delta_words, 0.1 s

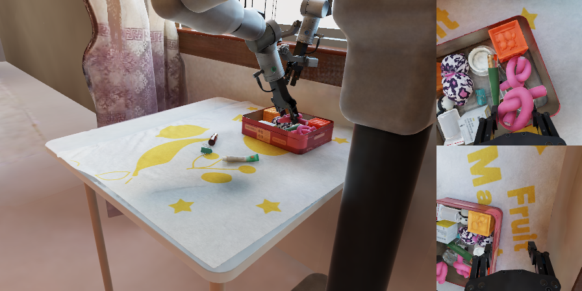R 257 241 1134, -26 96 -9, 59 23 77, 56. L 210 298 896, 38 91 15, 42 -3 -91, 46. Camera 384, 0 40 92, 100 0 0

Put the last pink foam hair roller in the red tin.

R open 1 L left 2 down 4 near 3 tipnear 2 cw 4 tipright 2 close 10
